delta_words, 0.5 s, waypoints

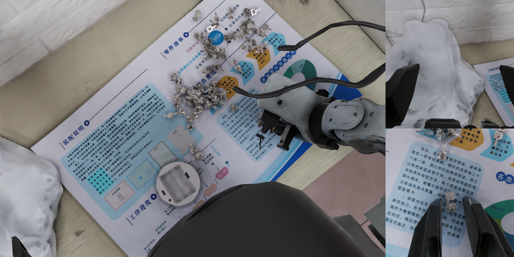R 116 703 158, -52 82 25, 45 1 89, 19. L -233 544 -43, -40 32 86, 91 0 42, 82. Camera 717, 0 98 19, 100 0 0

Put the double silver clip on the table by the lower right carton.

R right 1 tipaway 0 close 19
